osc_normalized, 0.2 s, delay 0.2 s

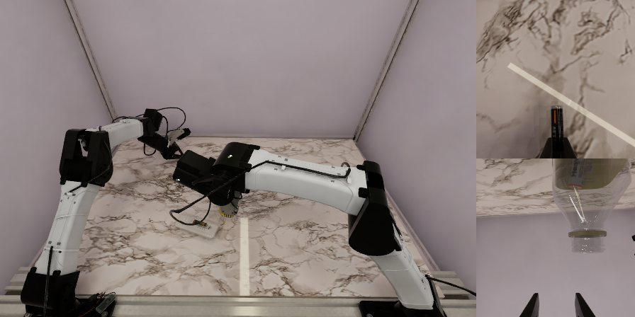R 292 10 211, 86 -15 -49, 16 99 -1, 30. L 564 239 33, 29 -57 -77, -84 -54 8, 9. Camera -160 8 636, 76 -1 -65, 0 -100 2

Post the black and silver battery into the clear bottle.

[0.040, -0.175, 0.016, 0.037, 0.081, -0.096, 0.36, -0.125, -0.024, 0.095, -0.005, 0.172, 0.159, 1.00]
